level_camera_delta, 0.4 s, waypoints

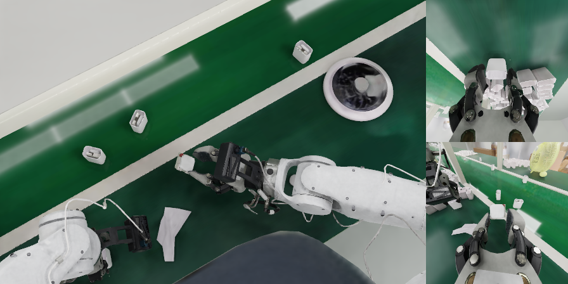R -38 886 249, -96 19 22, 23 0 97, 35. L -239 976 69, 0 100 0, 25 0 -97, 43. Camera 1035, 0 95 32, 100 0 0

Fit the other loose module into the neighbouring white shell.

R499500500494502501486 L548502537500470500487
